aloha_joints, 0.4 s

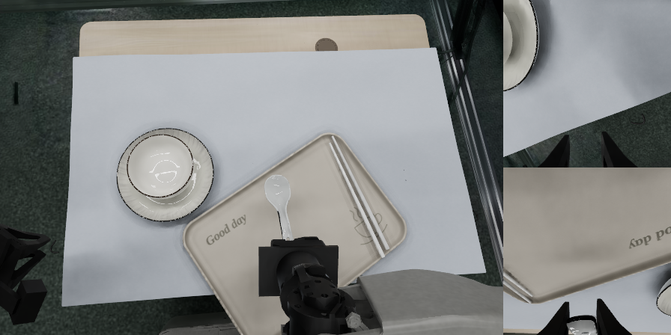R joints -60 -46 94 126 53 2 84, 401 -72 134, 34 -6 -94, 5 100 -4, 19. L joints 7 75 -32 -119 -14 0 56, 424 299 133, 18 -34 -92, -82 46 -33, 22. Camera 411 21 671, 22 -8 -97, -6 -100 7
[0.127, 1.312, -0.567, -2.069, -0.247, 0.001, 0.977, 0.24, -1.039, -0.805, 1.636, 2.202, 0.930, 0.030, 1.461, 0.21]

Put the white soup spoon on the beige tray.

[0.127, 1.312, -0.567, -2.069, -0.247, 0.001, 0.977, 0.25, -0.909, -0.916, 1.637, 2.281, 1.108, -0.155, 1.492, 0.00]
